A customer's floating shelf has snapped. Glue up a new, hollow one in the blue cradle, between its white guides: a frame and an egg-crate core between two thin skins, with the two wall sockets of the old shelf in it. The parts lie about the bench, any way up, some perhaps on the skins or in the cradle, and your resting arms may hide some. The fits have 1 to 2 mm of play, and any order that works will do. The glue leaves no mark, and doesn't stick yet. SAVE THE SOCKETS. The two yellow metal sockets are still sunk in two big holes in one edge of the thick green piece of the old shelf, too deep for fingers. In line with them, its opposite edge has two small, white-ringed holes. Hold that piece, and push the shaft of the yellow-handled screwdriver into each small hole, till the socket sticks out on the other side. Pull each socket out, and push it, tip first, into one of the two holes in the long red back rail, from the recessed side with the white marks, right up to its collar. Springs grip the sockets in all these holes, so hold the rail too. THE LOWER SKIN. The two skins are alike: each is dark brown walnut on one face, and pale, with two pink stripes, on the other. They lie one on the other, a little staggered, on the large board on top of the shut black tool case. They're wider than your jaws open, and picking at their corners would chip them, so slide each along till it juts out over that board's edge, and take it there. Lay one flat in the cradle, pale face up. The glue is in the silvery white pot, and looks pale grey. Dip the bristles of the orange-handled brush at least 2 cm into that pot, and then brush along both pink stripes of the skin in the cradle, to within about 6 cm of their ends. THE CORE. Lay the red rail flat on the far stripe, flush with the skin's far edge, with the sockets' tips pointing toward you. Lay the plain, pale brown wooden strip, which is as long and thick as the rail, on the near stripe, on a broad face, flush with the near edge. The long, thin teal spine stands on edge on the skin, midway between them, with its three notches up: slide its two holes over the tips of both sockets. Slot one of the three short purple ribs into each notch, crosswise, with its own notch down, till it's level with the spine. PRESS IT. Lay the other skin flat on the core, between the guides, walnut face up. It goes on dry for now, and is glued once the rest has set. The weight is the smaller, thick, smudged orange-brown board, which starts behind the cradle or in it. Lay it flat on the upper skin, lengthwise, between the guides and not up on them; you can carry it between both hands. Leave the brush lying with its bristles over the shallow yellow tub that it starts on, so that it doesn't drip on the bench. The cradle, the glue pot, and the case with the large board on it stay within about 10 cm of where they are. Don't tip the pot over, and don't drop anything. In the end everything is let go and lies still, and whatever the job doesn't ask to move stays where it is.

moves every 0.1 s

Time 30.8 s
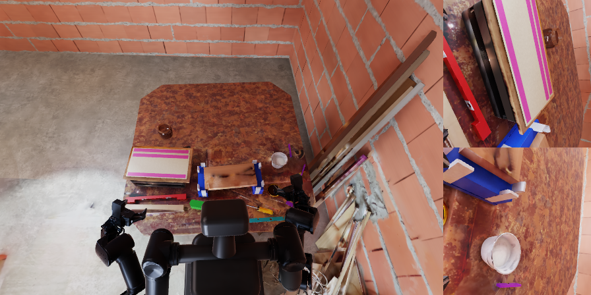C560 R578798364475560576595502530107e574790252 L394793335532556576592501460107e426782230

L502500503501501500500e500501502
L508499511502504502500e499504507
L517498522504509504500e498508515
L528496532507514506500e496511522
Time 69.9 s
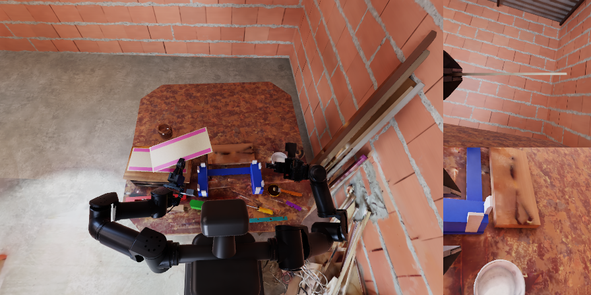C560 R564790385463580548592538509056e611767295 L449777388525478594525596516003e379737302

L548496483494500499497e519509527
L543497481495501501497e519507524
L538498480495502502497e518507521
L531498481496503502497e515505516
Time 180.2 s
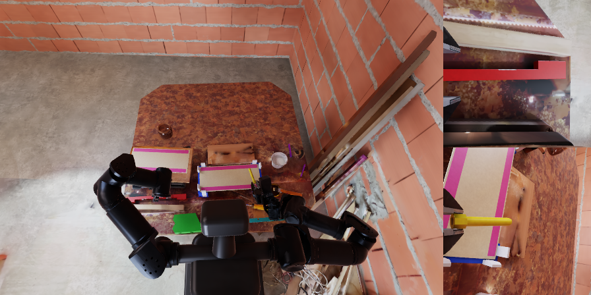C560 R540789359475560576595502530017e628743278 L405819353466594499494500600051e399697325

hold
hold
hold
L499506500499500500487
L499512500499500500487
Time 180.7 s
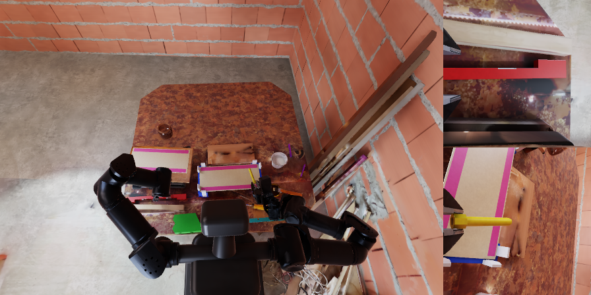C560 R540789359475560576595502530017e628743278 L405820353466594498494500600044e399698325

L498513499499500500491
L499513499
L499514500
L500510499
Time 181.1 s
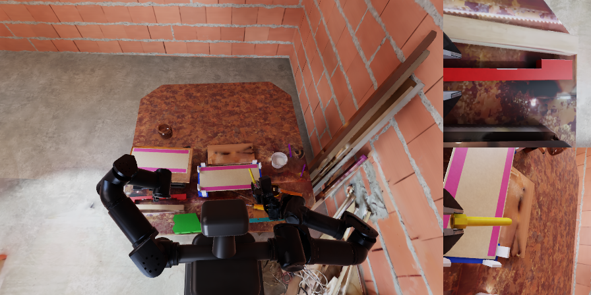C560 R540789359475560576595502530017e628743278 L404825353466594497494501600038e399702327

L500509499
L499511500
L499508500500500500461
L501503500500500500461
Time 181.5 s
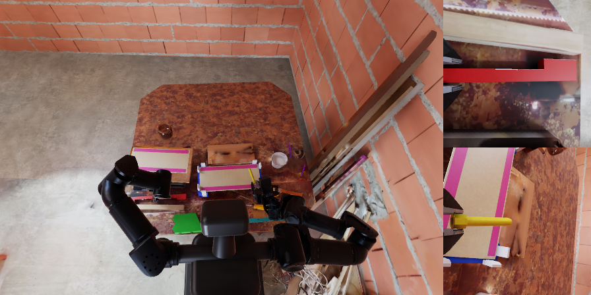C560 R540789359475560576595502530017e628743278 L403828353466594497494500600021e399704327

L502500500500500500475
L501500500500500500485
L501500500500501500484
L501500500500501500484
L500494500
L500488500
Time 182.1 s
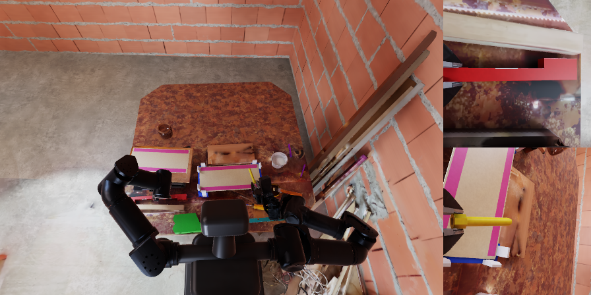C560 R540789359475560576595502530017e628743278 L404827353466594498494501600016e399703327

L500485501
L499490501
L498490501
L498487499
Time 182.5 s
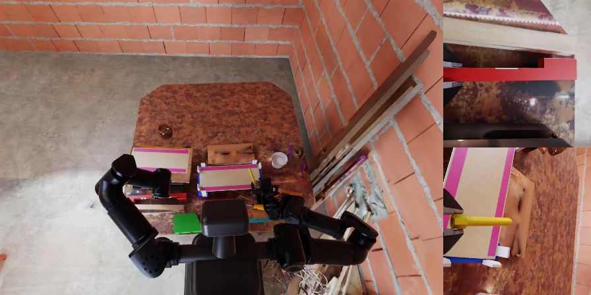C560 R540789359475560576595502530017e628743278 L404822353466594498495501600016e399700326

L499484501
L499484501
L498484501
L498489500e493496493
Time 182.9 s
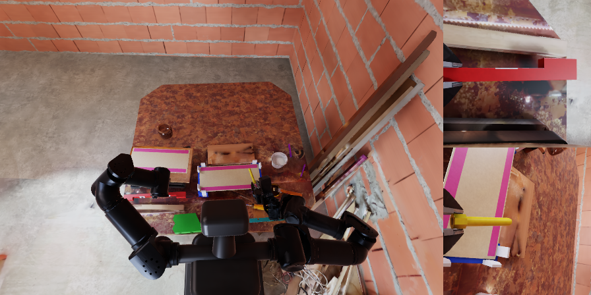C560 R540789359475560576595502530017e628743278 L404817353466594498495501600016e398695323

L499489501e493496493
L501487500
L500484502
L498484501
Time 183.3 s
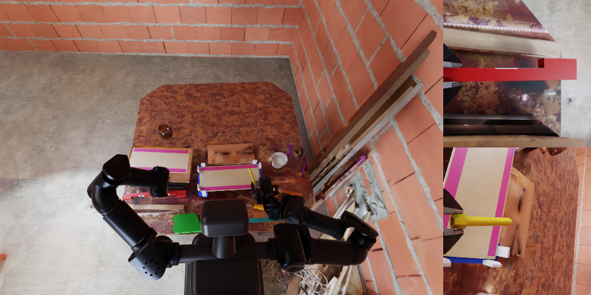C560 R540789359475560576595502530017e628743278 L404812353466594498495501600016e396692321

L498484501
L499486501
L499486501
L499485500
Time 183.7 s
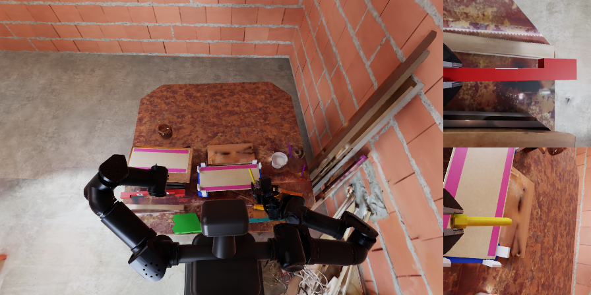C560 R540789359475560576595502530017e628743278 L404806353466594497494501600016e396688318

L499484501e493495490
L499485501e492496490
L500485501
L500489502
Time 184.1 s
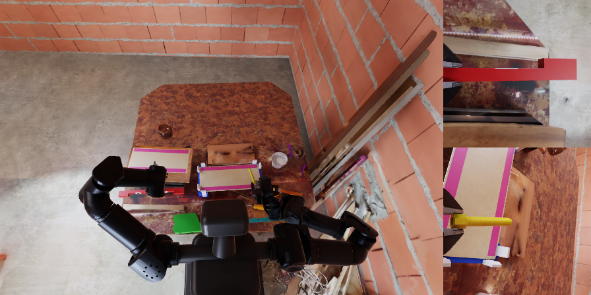C560 R540789359475560576595502530017e628743278 L404800353466594498494501600016e394686315

L500496501
hold
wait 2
L502499503500499500490e501501502
L511497510501496498490e505502506
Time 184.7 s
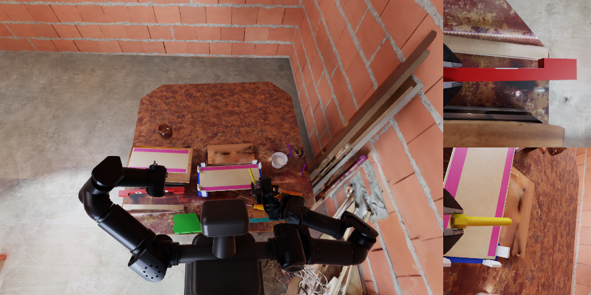C560 R540789359475560576595502530017e628743278 L405799354467594497493500600016e395686315

L526494520501494496490e511504513
L541491528500492494490e517507519
L558490529499491490490e521510522
L573489527498490486490e523512523
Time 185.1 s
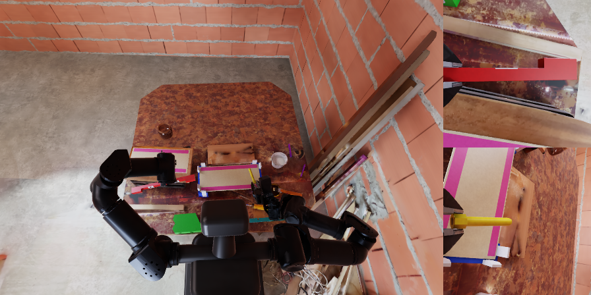C560 R540789359475560576595502530017e628743278 L423796364479597492479503598016e401688322

L584487522496489482490e524514523
L589484515494490480490e523516522
L586482508493492480490e522516519
L578481502492493482490e519515516
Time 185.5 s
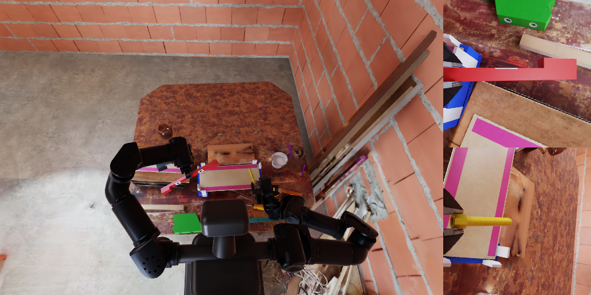C560 R540789359475560576595502530017e628743278 L458789370508598483468519593016e409694331

L561482499493495485490e515513512
L538488499495497490490e509508507
L515496500498499496490e504504503
L503500500
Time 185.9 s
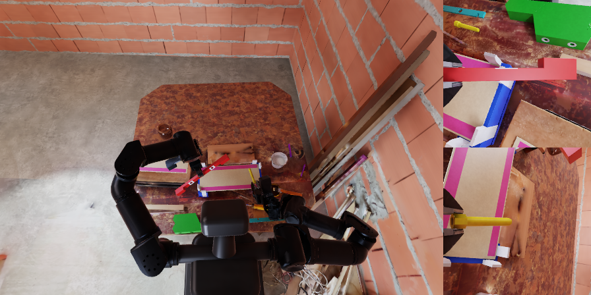C560 R540789359475560576595502530017e628743278 L471785370521595478468528590016e412697333

hold
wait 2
R497501499499501503490e499504499
R488505499496504509490e494516498
R475510498492507518490e487531498
